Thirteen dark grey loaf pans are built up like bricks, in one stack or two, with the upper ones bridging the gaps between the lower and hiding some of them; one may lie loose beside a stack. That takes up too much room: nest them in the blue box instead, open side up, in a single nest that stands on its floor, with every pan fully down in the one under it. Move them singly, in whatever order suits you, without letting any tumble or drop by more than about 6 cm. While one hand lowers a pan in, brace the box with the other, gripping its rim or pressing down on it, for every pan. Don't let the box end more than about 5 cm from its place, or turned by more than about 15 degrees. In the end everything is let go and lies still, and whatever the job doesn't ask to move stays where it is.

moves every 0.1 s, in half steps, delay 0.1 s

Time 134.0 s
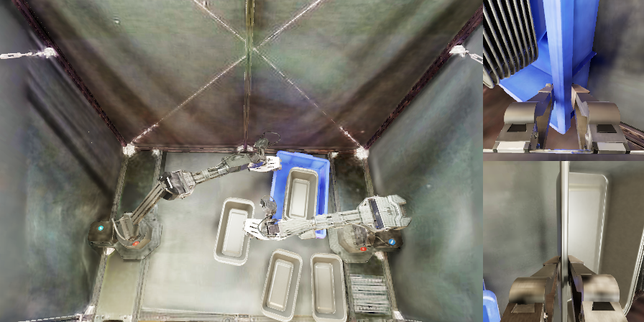C563 R512767308450586509415449512007 L545789384564574522423561519016

R629440562496490499494
R628440561496498499494
R630442560495504497494
R632452559495508497494
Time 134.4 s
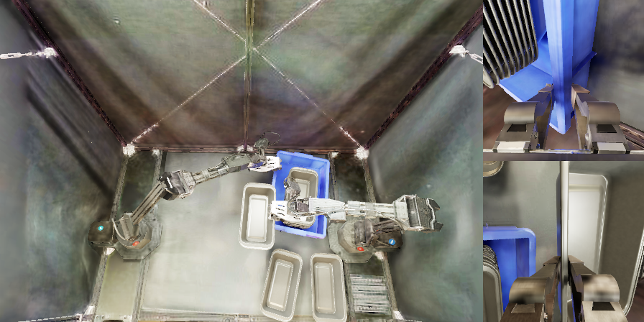C563 R534755320450586507414449509007 L545789384564574522423561519016

R631458564495510497494
R626480561495510497494
R622498560495510497494
R607526553493506498494
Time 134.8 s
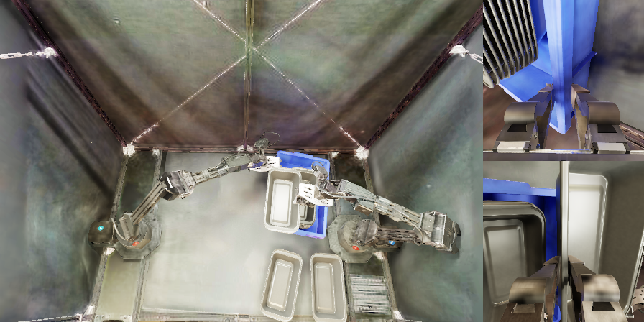C563 R558749332451586510415450513007 L545789384564574522423561519016

R593544548492504500494
R578570541490504501494
R566584536490502503494
R545588522492502502494
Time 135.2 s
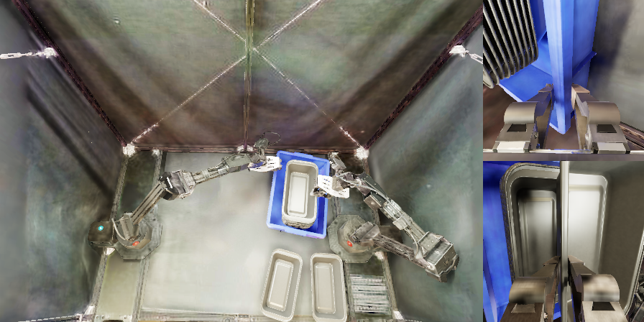C563 R574758340451587509414450515007 L545789384564574522423561519016

R525584513493502504494
R506576505495500504494
R498570501494500502494
R496546499494502502494
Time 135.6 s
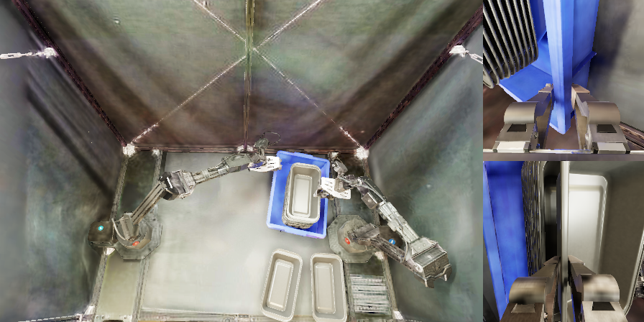C563 R578769342450586509415449515007 L545789384564574522423561519016

R495524497494502502494
R493512498
R495510497
R495508497
